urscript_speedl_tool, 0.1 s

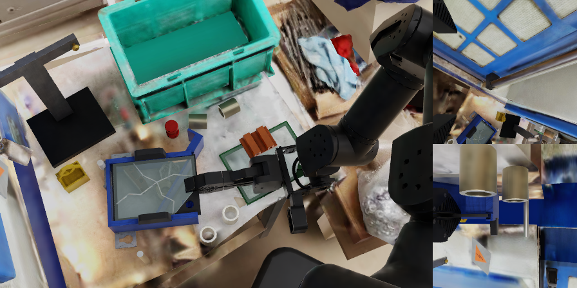R -48 973 275, -99 0 -16, 0 -100 0, 4. L -174 492 -144, -45 82 36, 62 -1 79, 108. Camera 1032, 0 94 35, 100 0 0

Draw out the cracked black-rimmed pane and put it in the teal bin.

speedl(in_tool([0.004, -0.001, -0.097, 0.01, -0.01, -0.01]), a=5) # right
rq_move(255) # right
speedl(in_tool([0.000, 0.000, 0.000, 0.00, 0.00, 0.00]), a=5) # left
rq_move(0) # left
